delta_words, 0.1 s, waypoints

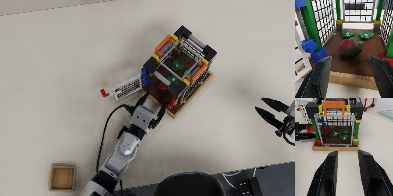R 282 762 211, -72 29 63, 65 -1 76, 25. L 27 894 267, 50 10 86, 86 3 -51, 50. Camera 938, 0 96 29, 100 0 0

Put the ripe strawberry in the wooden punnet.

R right 1 up 1 near 1 tipnear 1 open 1 L right 14 down 6 away 23 tipnear 1 cw 3 tipright 1 open 1
